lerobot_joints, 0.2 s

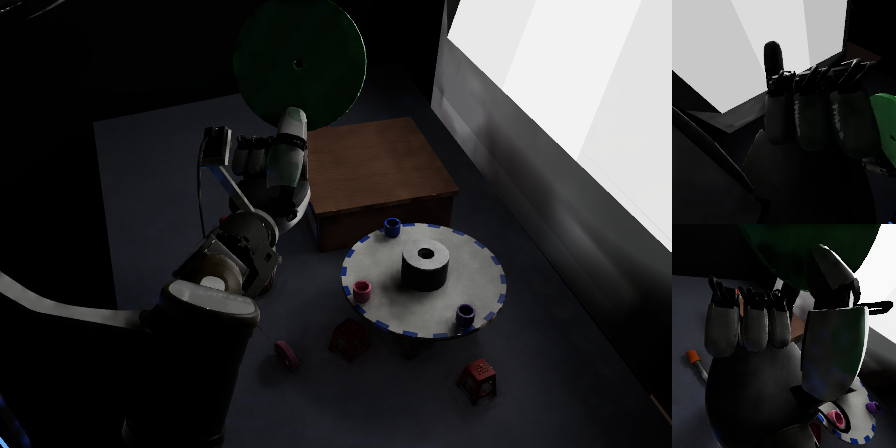R joints -36 -82 52 -152 -31 -103, 404 80 248, 71 26 65, -24 -78 58, 7, tips 30 89 67, 31 57 70, 19 75 5, 35 73 -7, 50 72 -24. L joints -27 -45 75 -22 55 -98, 574 259 440, 97 9 24, 23 -71 -66, 72, tips 36 -126 67, 38 -30 72, 19 -76 8, 34 -74 -5, 46 -74 -24. Camera 222 -608 667, 25 73 -64, 95 -32 0
{"right_j1.pos": -36.5, "right_j2.pos": -81.6, "right_j3.pos": 52.5, "right_j4.pos": -151.7, "right_j5.pos": -30.9, "right_j6.pos": -103.5, "right_grip.pos": 7, "right_thumb_x.pos": 30.3, "right_thumb_y.pos": 89.1, "right_thumb_z.pos": 66.6, "right_index_x.pos": 31.5, "right_index_y.pos": 57.0, "right_index_z.pos": 70.3, "right_middle_x.pos": 19.2, "right_middle_y.pos": 75.4, "right_middle_z.pos": 4.9, "right_ring_x.pos": 35.3, "right_ring_y.pos": 73.0, "right_ring_z.pos": -7.2, "right_little_x.pos": 49.7, "right_little_y.pos": 72.1, "right_little_z.pos": -24.2, "left_j1.pos": -27.5, "left_j2.pos": -44.9, "left_j3.pos": 75.2, "left_j4.pos": -21.7, "left_j5.pos": 55.1, "left_j6.pos": -98.5, "left_grip.pos": 76, "left_thumb_x.pos": 36.2, "left_thumb_y.pos": -126.5, "left_thumb_z.pos": 66.8, "left_index_x.pos": 38.0, "left_index_y.pos": -29.6, "left_index_z.pos": 71.8, "left_middle_x.pos": 19.2, "left_middle_y.pos": -76.0, "left_middle_z.pos": 8.1, "left_ring_x.pos": 34.1, "left_ring_y.pos": -73.5, "left_ring_z.pos": -5.4, "left_little_x.pos": 45.8, "left_little_y.pos": -73.7, "left_little_z.pos": -24.1}

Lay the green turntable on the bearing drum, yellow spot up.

{"right_j1.pos": -36.4, "right_j2.pos": -81.7, "right_j3.pos": 52.3, "right_j4.pos": -152.1, "right_j5.pos": -31.2, "right_j6.pos": -103.4, "right_grip.pos": 0, "right_thumb_x.pos": 30.3, "right_thumb_y.pos": 89.2, "right_thumb_z.pos": 66.6, "right_index_x.pos": 31.5, "right_index_y.pos": 57.0, "right_index_z.pos": 70.3, "right_middle_x.pos": 19.2, "right_middle_y.pos": 75.4, "right_middle_z.pos": 4.9, "right_ring_x.pos": 35.3, "right_ring_y.pos": 73.0, "right_ring_z.pos": -7.2, "right_little_x.pos": 49.7, "right_little_y.pos": 72.1, "right_little_z.pos": -24.2, "left_j1.pos": -31.5, "left_j2.pos": -43.5, "left_j3.pos": 75.4, "left_j4.pos": -34.4, "left_j5.pos": 60.4, "left_j6.pos": -109.0, "left_grip.pos": 70, "left_thumb_x.pos": 36.3, "left_thumb_y.pos": -125.9, "left_thumb_z.pos": 66.8, "left_index_x.pos": 38.1, "left_index_y.pos": -30.7, "left_index_z.pos": 71.8, "left_middle_x.pos": 19.2, "left_middle_y.pos": -76.0, "left_middle_z.pos": 8.1, "left_ring_x.pos": 34.1, "left_ring_y.pos": -73.5, "left_ring_z.pos": -5.4, "left_little_x.pos": 45.8, "left_little_y.pos": -73.7, "left_little_z.pos": -24.1}
